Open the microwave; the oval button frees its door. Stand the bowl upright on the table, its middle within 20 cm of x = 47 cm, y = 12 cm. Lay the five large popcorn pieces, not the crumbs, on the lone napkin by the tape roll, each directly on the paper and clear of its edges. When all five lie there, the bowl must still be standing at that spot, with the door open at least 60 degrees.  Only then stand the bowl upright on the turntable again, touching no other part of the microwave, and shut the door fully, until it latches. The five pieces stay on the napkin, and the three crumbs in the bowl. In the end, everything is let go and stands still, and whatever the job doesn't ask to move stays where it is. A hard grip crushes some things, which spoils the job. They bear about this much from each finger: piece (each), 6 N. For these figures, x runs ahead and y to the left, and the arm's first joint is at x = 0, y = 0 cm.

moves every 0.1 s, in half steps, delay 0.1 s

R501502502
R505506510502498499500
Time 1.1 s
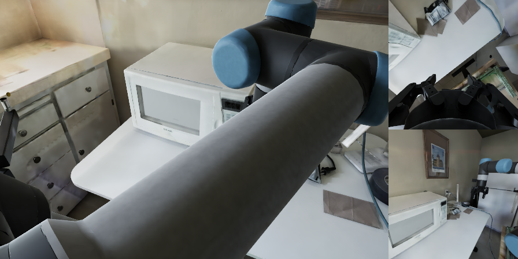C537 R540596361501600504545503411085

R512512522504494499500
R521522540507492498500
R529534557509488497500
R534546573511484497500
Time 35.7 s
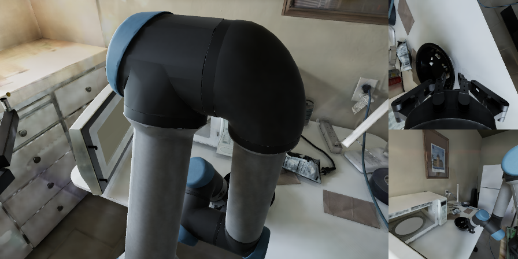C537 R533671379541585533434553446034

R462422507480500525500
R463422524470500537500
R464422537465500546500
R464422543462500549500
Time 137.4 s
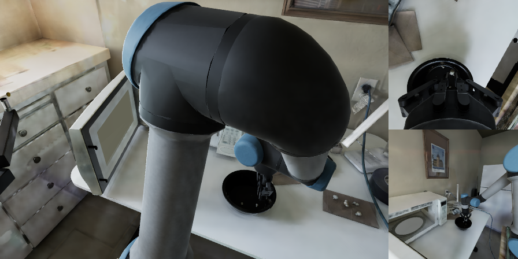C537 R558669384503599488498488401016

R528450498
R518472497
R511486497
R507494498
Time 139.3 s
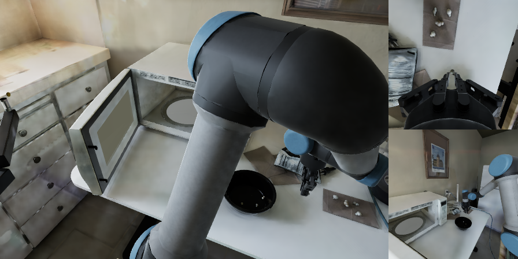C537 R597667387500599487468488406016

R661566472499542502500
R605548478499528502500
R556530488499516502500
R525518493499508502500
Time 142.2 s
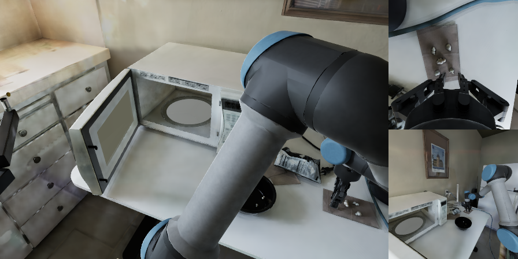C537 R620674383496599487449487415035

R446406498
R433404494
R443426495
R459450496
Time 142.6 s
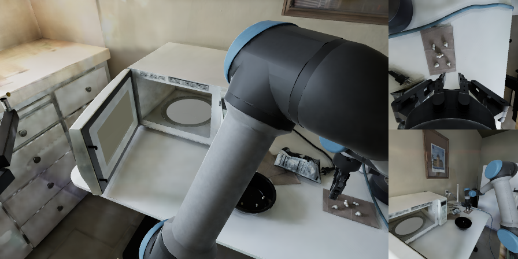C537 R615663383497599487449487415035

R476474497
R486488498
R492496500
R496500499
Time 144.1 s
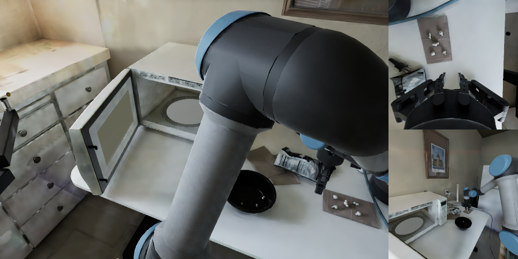C537 R604660385501599489447491416035

R303518530525518460500
R284514515531520459500
R273508497538522459500
R269502477543522463500
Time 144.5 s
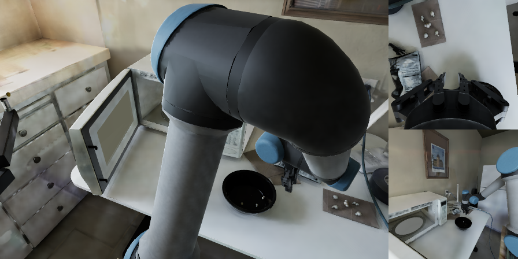C537 R579663390518598498440510421035

R272494458548522467500
R283488442550522473500
R300482428551520478500
R323480421549518484500
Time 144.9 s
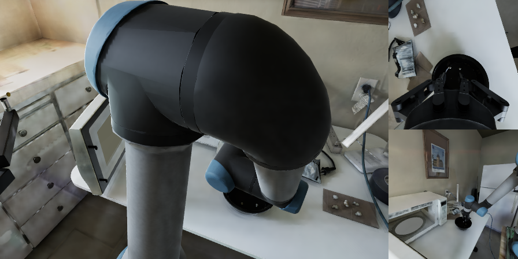C537 R552663386533593514436533430035

R353478421543514488500
R384480429538512493500
R416484445528508496500
R448488463518506497500
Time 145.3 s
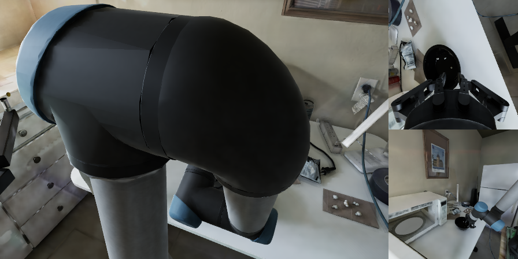C537 R533661377539588528434548442035

R471492479511502497500
R486496490
R495496494
hold
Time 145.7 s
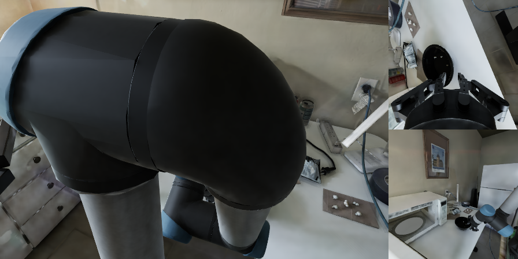C537 R528660374540585533434552446035

hold
hold
hold
hold
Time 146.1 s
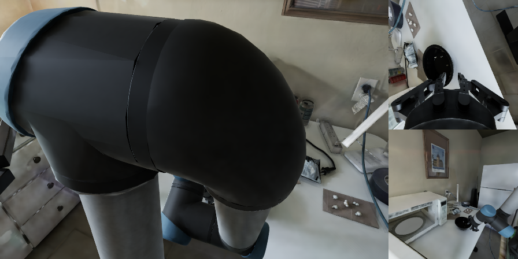C537 R527660374541585533434553446035

hold
R505510506
R510522509
R515532513
R518538516
R520540517
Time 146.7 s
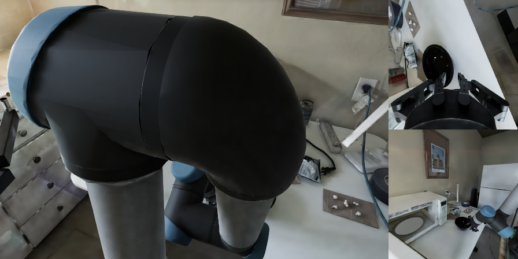C537 R528661374541585534434553446035

R520542517
R520542517
R522544517
R520544517
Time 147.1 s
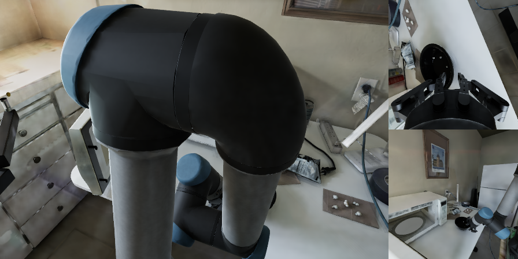C537 R531666376541585534434553446035

R520542517
R517534514
R512524510
R508516507
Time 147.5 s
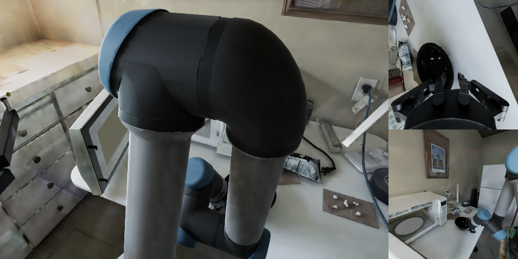C537 R533670378541585534434553446035

R505510506499502502466
R503506503499502502466
R501504502499502502466
R501504502
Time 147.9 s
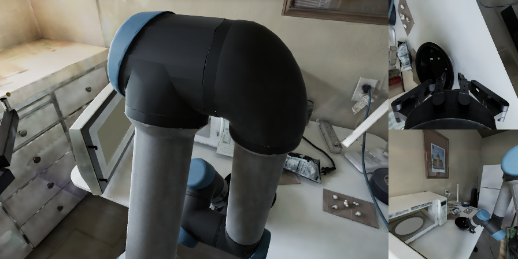C537 R533671378541585533434553446035

R502502501499500502476
R500502500500500500491
R500502500500500500491
R499502498498500499491
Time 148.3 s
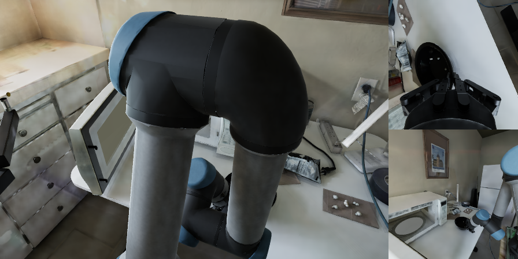C537 R534672379541585533434553447010

R499500498
hold
hold
hold
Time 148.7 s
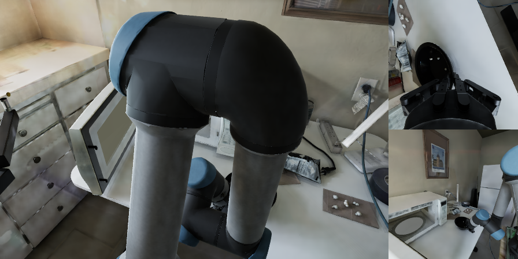C537 R534672379541585533434552447010

R487460502
R475420505
R475422505
R480436504
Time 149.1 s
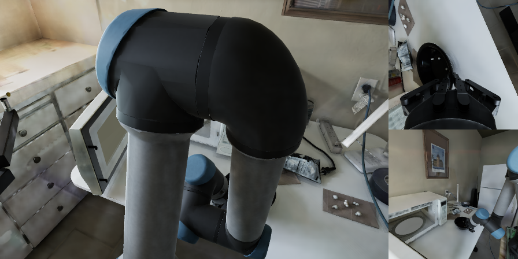C537 R533669379540586532433552446009

R487458502
R493476502
R496486501
R498490501
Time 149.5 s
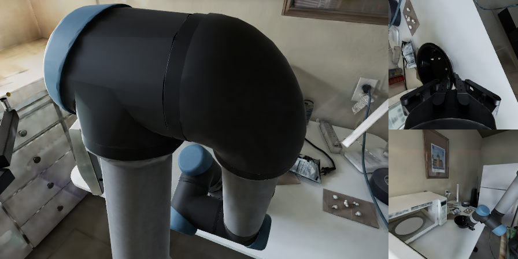C537 R531663380540586532433551446009

R498492501
R500496500
R500498500
hold
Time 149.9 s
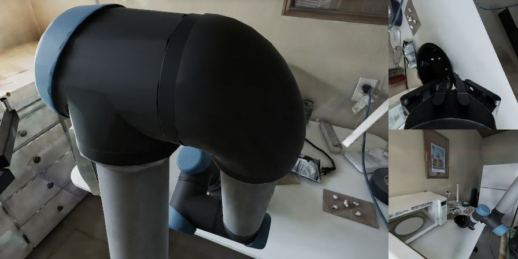C537 R531662380541585532434552446009

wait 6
R478496525499486502491
R420472584499454502491
R334436654499410502491
R343438642500418500491
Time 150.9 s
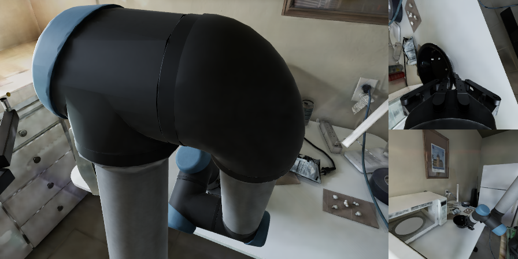C537 R527661383538585535437552442009

R271404668502390501491
R318420622502416499491
R279400621504406499491
R331420582504430499491
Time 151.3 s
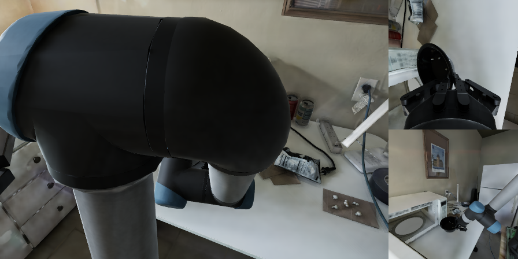C537 R505653402521586547465552422009

R342424567504436499491
R391444542504456499491
R429460526504472499491
R460474515502484501491
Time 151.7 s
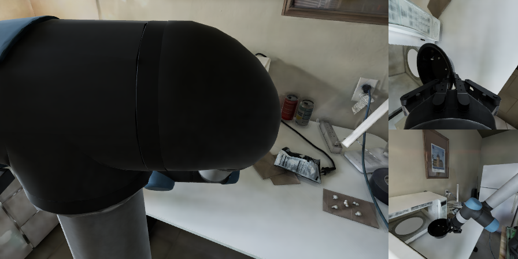C537 R486645410508585552487553416009

R479482508502492501491
R488488505
R493490504
R495492503
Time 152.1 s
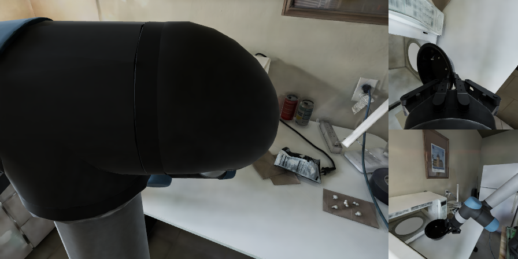C537 R483643411506585553491553416009

R497494503
hold
hold
hold
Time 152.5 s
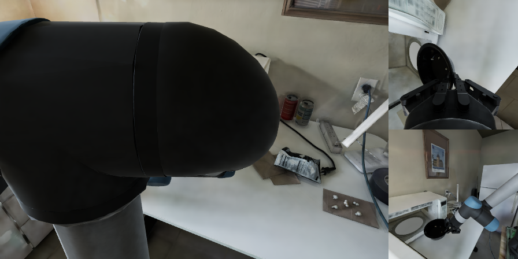C537 R482642412505585553492553416009

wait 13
R501502509
R504500541500502500491
R507498586502506501491
R511498641502508499491
R515502691502510499491
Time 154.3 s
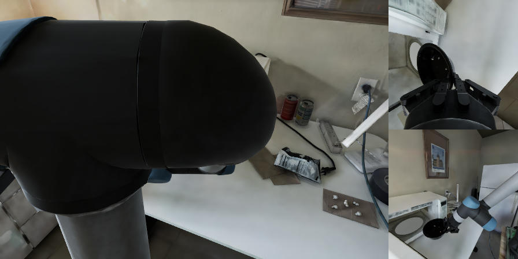C537 R483642416506585553491553416009

R517512731502512499491
R517524758504514499491
R513524705502512499491
R512536708504512499491
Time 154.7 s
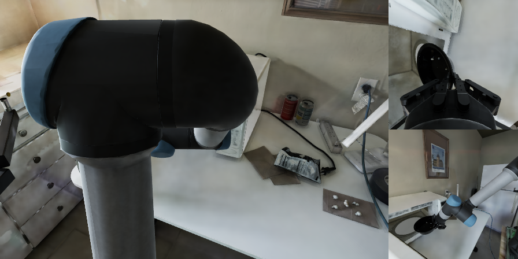C537 R485643437508584554487554417009

R511548704502512499491
R510558708504512499491
R508564699504512501491
R506562671502510501491
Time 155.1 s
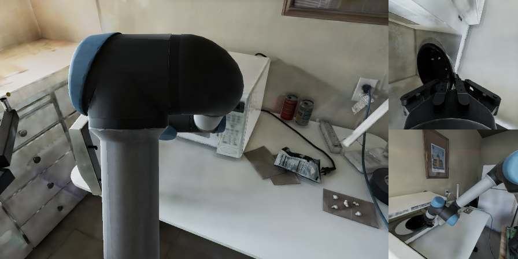C537 R487648466512583554482556419009

R503550628502508501491
R500534584
R498520547
R496510526
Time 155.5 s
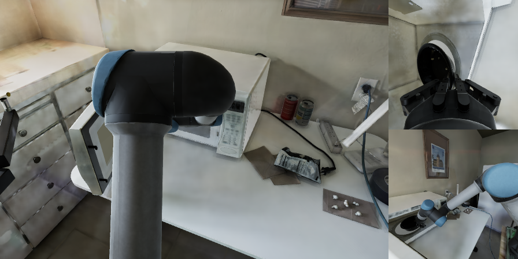C537 R488655483514583555479556420009

R496504513
R496502507
R494500505
R495500503
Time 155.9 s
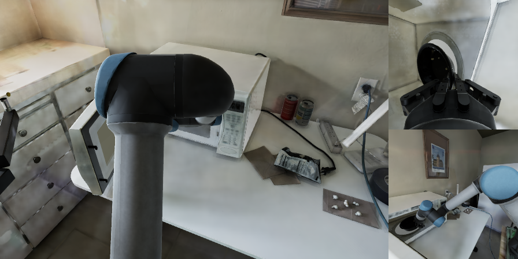C537 R488656485514583555479556420009

R496498501
hold
hold
hold
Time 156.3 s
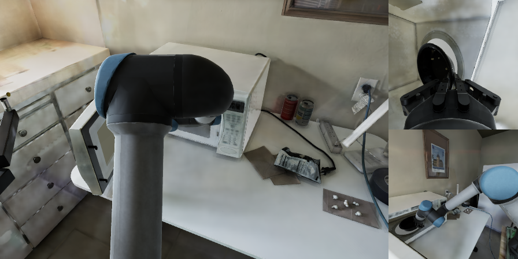C537 R488656485514583555479556420009

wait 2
R501502498
R501504498
R501506498
R500508500
R500510500
R501512498
R501512498
R501512498
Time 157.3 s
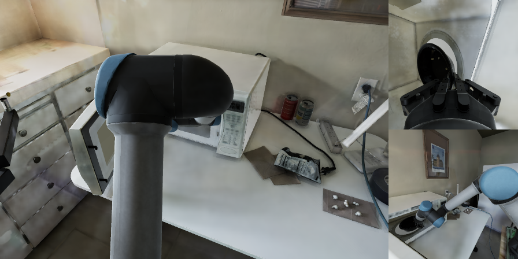C537 R488656486514582555479557420009

R501514498
R501514498
R501516498
R501516498
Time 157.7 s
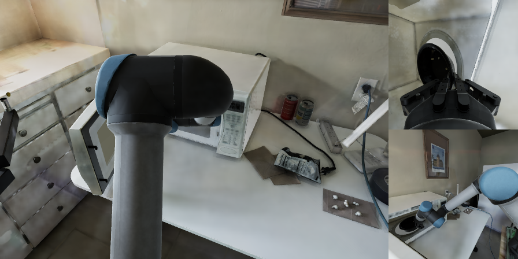C537 R488657486514582555479557420009

R501516498
R501514498
R501510498
R501508498
